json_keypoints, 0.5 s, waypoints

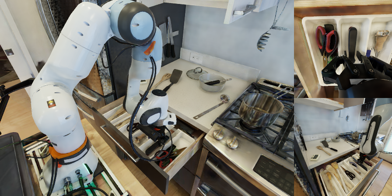R 392 -55 -116, -1 0 -100, -2 100 0, 43. Camera -34 -491 652, 51 62 -60, 76 -65 -3
{"arm": {"points": [393.5, -54.7, 4.4, 392.6, -86.4, -115.5, 391.1, -23.8, -115.7]}}

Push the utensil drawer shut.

{"arm": {"points": [389.5, -54.5, 18.2, 388.2, -85.8, -101.7, 386.8, -23.6, -101.8]}}
